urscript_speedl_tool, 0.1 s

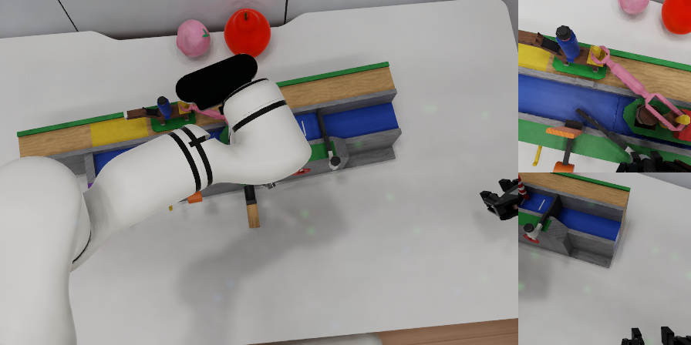R 346 760 168, -18 94 30, 85 0 52, 28. L -22 798 225, -8 98 16, 90 0 44, 16. Camera 932, 0 97 25, 100 0 0

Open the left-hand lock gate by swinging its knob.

speedl(in_tool([0.000, 0.000, 0.000, 0.00, 0.00, 0.00]), a=5) # right
rq_move(142) # right
speedl(in_tool([0.028, 0.015, 0.005, 0.00, 0.02, 0.01]), a=5) # left
rq_move(200) # left
